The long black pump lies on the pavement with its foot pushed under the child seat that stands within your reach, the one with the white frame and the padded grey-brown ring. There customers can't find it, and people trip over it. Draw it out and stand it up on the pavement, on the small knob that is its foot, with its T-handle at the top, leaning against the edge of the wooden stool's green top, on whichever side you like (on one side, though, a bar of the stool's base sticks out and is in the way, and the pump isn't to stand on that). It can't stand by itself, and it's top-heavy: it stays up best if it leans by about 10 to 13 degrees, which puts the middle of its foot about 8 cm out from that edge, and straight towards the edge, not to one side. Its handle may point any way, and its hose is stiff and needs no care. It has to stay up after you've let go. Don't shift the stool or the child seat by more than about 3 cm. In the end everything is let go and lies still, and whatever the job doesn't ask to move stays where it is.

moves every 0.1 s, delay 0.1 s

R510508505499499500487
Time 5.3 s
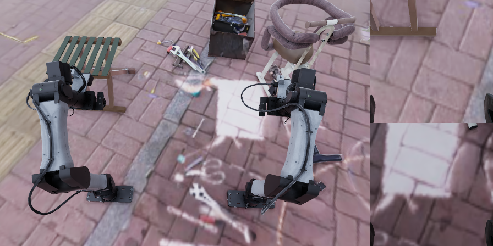C560 R583670364499588547600501502098 L405671367504587548600498495098

R519515509498499500487
R528523515497498500492
R530526520497496500500
R529525522499494500500
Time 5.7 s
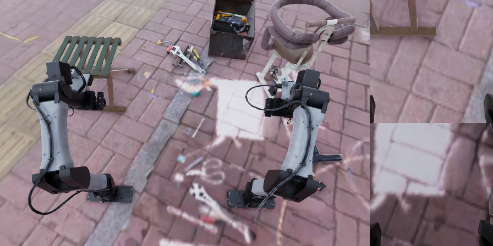C560 R590675365500590543600501499086 L405671367504587548600498495098

R529523522500493500500
R529523522500493499500
R529523522500493499500
R519517517501493500500
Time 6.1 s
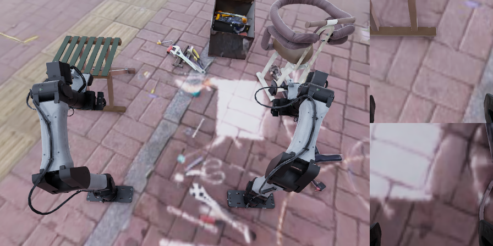C560 R601684371499592539600500501086 L405671367504587548600498495098

R520517517501494500500
R522518517500494500500
R528523520499495501500
R522517517500495501500
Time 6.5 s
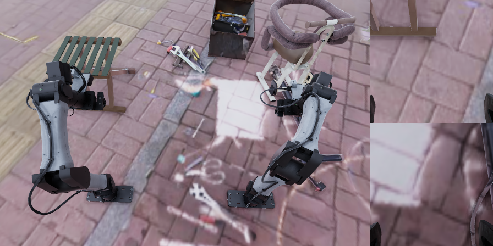C560 R608691375499593536600500504086 L405671367504587548600498495098

R523514518501495500500
R524510520503495499500
R529514522502495499500
R523513518501496500500
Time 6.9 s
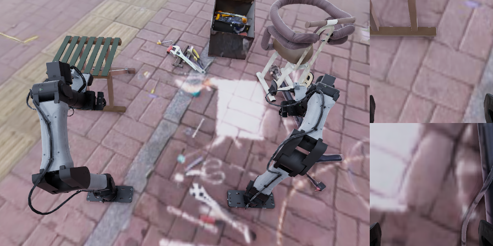C560 R616699379498594533600500506086 L405671367504587548600498495098

R522515517501495500500
R524514518501495500500
R530517521501495499500
R523514517501496500500
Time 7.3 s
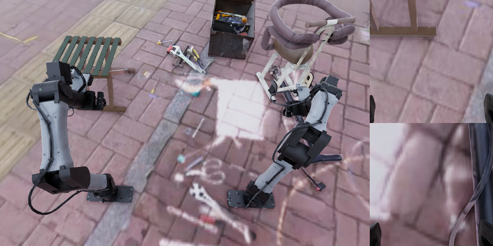C560 R624705384497595530600500508086 L405671367504587548600498495098

R522517516500496500500
R523517516500496500500
R530520520500496500500
R523517514499497500500
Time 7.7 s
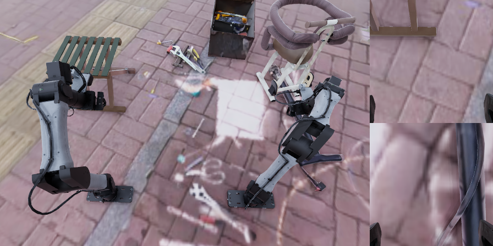C560 R632712389497596529599500511086 L405671367504587548600498495098

R522519513499497501500
R520517512499496500500
R519514511499497500500
R517517507497497501500
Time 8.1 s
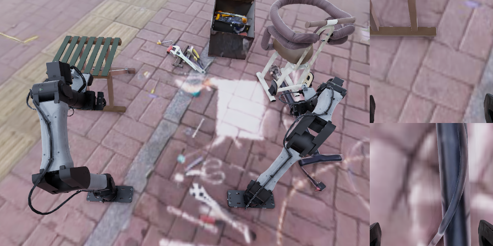C560 R640719394497596528599499512086 L405671367504587548600498495098

R514516504496497501500
R512512502497497501500
R509512499496498501500
R507511498496498502500
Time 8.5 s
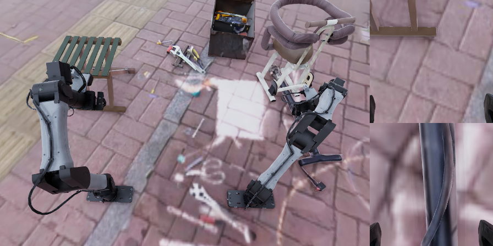C560 R645723396497596526599499514086 L405671367504587548600498495098

R507509498497498502500
R506510498497498502500
R504510496496498502500
R503508496496499502500
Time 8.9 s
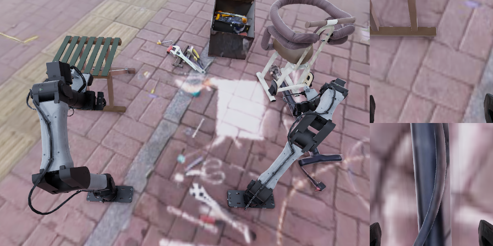C560 R647725397497597525599499515086 L405671367504587548600498495098

R501505499498499502500
R499502501500500501500
R499500501
hold
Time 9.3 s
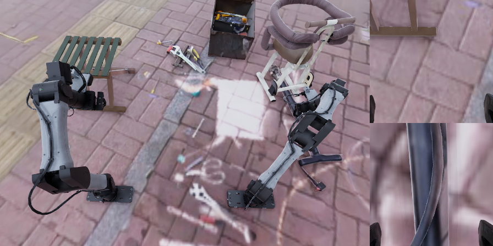C560 R648726397497597524599499515086 L405671367504587548600498495098

hold
R498501500
R498501500
R498501500
R498501499
R498501500
R498501500
R498501500
R498501499
hold
R498501500
R498501500
R497510508500499502490
R497518516500499502490
R497527522500499502494
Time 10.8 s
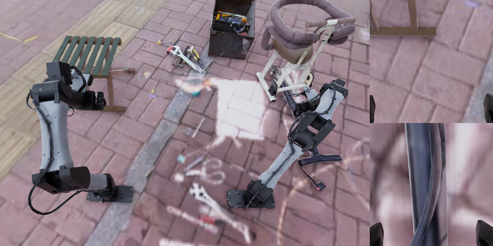C560 R648727398497597524599499515079 L405671367504587548600498495098

R496530523
R494524521
R495517518
R498512516
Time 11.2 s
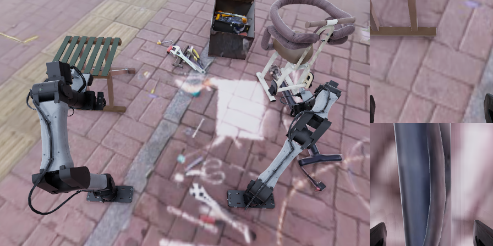C560 R648737403495597523599501517076 L405671367504587548600498495098

R498511513502500500500
R498509511
R497510509
R497510508
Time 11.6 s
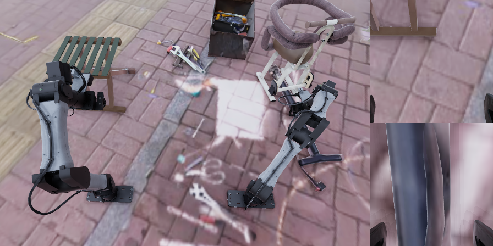C560 R648739405496597524599500517076 L405671367504587548600498495098

R497511509
R496510508
R496510508
R496509508
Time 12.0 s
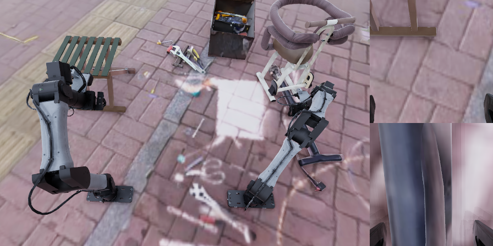C560 R648741407496597524599500517076 L405671367504587548600498495098

R497508507501500500460
R497507505501500500460
R496506504500500501460
R499506503500501500460
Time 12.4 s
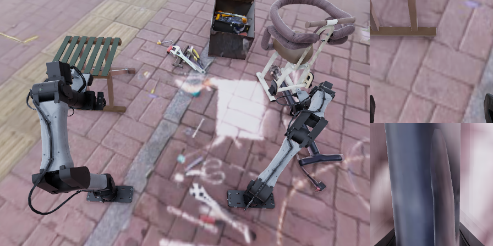C560 R647742407495597525599500517043 L405671367504587548600498495098

R499506503500501500460
R499506503500501500460
R499506503
R499506503
R499506503
R499506503
R499506503
R499506503
R499506503
R499505503
R499505503
R500505503
R500505503
R500505503
R499505503
R500501497 L504501503501501501482
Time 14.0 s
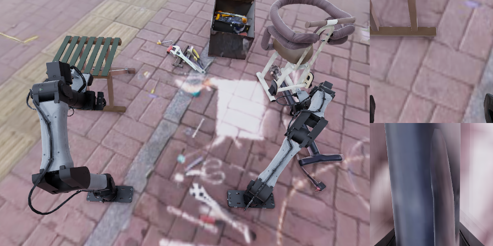C560 R647742407495597525599500517043 L405671367504587548600498495098

R501496491 L508502506501503501482
R503491479 L515504509503505503490
R504485468 L519505511504506504500
R505481455 L523506511505507505500
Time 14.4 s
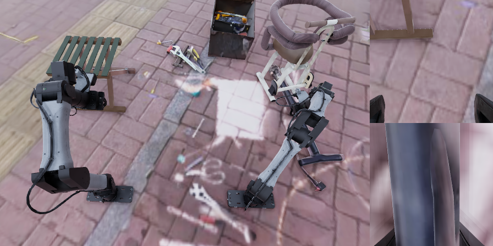C560 R647742407498596527599498517043 L409672369505587548600499491081

R505476443497499503490 L524502510508507506500
R507474441495499503490 L520498509509506505500
R510471437495499501490 L520498508510506506500
R511469437496499500490 L520498508510506506500
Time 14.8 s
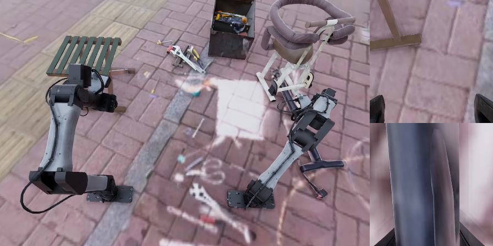C560 R648742397495596528599500516043 L418675372506586551598505479081

R510466433496499499490 L524501508510507507500
R509466446497498499490 L516498507508504505500
R509465448498498498490 L516497506509504505500
R508463449499498498490 L519498506510505506500
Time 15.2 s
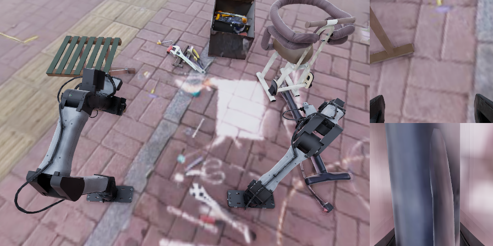C560 R650742383494597525599502516043 L426677374507583555595512471081

R507462443500498498490 L525501504511507507500
R507462452500498498490 L519498504509505505500
R507462452501498497490 L518497505510505505500
R506462454502497497490 L520497505511505505500
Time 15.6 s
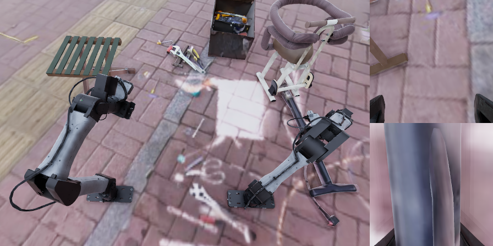C560 R652742371493597523599503515043 L434679374508581559591519463081

R505462449503496497490 L526500503512508507500
R506461458503496497490 L520498503510506505500
R503459458503496497490 L520496504512506506500
R499457458502495497490 L524497504513507507500
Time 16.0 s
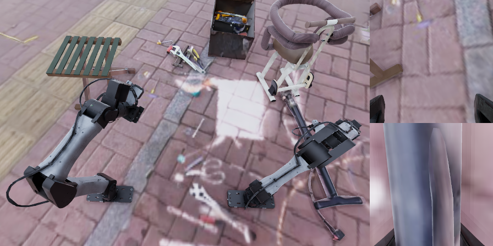C560 R654742357493597522599504514043 L442682374509577564586527456081

R494456455502495497490 L529499502513509508500
R490451453502494498490 L533499502514510508500
R486447453501493498490 L532498503515510508500
R484445459501492498490 L530499503514509508500
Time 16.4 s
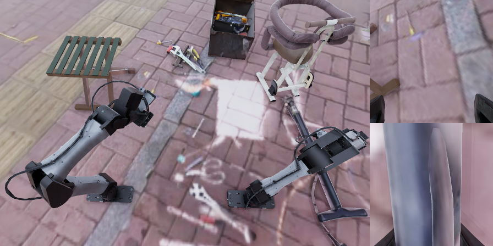C560 R653741345490597520599507514043 L453684373512572568577537448081

R478442463501491498490 L530499503514509508500
R473441465501491499490 L532500503514509508500
R469441466500491501490 L532502503514509508500
R462441470500490502490 L534504502514510509500
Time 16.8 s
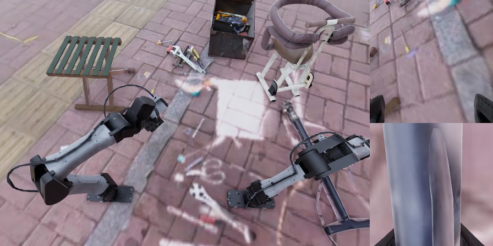C560 R650735335489598517598509517043 L464686372516566574566548443081

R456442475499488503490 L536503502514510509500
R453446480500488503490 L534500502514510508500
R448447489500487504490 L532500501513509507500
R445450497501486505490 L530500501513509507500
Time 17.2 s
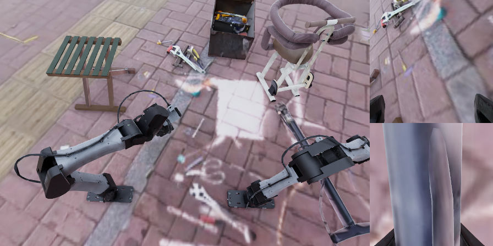C560 R642727328486598513597511523043 L476689371520560578553560440081

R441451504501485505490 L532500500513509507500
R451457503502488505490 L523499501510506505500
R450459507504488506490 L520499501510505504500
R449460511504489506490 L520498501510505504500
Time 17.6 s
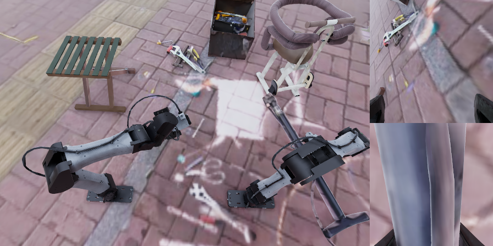C560 R631721331482598508593514535043 L485691370525555580542568440081

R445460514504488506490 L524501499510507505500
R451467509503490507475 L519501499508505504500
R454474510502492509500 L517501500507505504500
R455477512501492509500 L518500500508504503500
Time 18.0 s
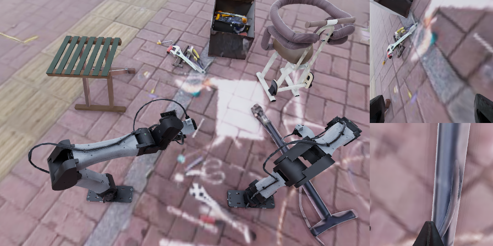C560 R621715338481598508588513545000 L491692369529551581534574442081

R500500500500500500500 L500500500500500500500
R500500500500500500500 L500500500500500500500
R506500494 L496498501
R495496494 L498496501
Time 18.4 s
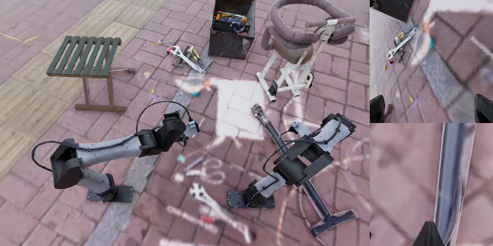C560 R620716341482598509588512546000 L494693368530550582531576443081

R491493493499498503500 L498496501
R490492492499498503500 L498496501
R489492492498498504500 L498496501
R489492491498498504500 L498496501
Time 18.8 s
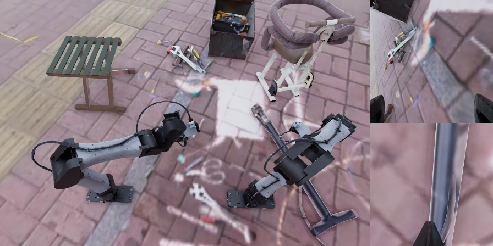C560 R621716342483598509588511546000 L494693368530550582531576443081

R489492491498498504500 L498496501
R489492491498498504500 L498496501
R489492491498498504500 L498497501
R489492491498498504500 L499497500
R489492491499498504500
R489492491499498504500
R489492491499498504500
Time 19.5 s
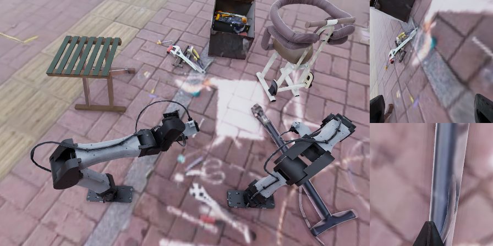C560 R621716342483598509588511546000 L494692368530549582532576443081

R491495489499499503540
R492497487499500502540
R495501484500501501540
R499502484502502499537
R504504483503503496529
